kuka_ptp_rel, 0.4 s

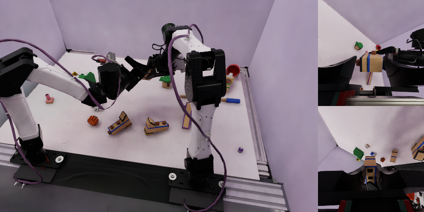R joints 22 105 97 -59 -18 88, 363 -69 196, 23 42 -88, -84 -37 -40, 31. L joints -56 97 49 43 -42 -56, 349 -36 205, 98 -22 -5, -10 -60 79, 89. Camera -346 -219 727, 70 11 -71, 15 -99 0

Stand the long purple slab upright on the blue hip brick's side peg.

R: GRIP(19.6)
L: PTP_REL {A1 0.02, A2 0.04, A3 -0.04, A4 0.71, A5 0.07, A6 0.09}
L: GRIP(49.0)
